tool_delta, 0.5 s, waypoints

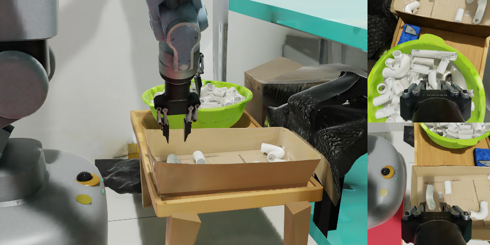R -16 374 957, -3 92 40, 99 -3 14, 35. L 28 371 1279, 18 97 -15, -91 11 -40, 31. Camera 477, 0 33 94, 100 0 0

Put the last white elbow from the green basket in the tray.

R497501434499501500501 L502501513500500500501
